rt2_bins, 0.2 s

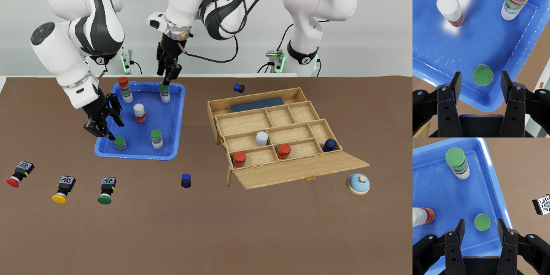R 458 -279 84, 13 33 -94, 93 -36 1, 53. L 257 -141 112, 15 -31 -94, -91 -41 -1, 53. Camera 1050 -25 873, -58 2 -81, 2 100 1

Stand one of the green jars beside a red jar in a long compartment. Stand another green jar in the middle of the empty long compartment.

0 128 128 113 128 128 128 100 128 128 113 128 128 128 102
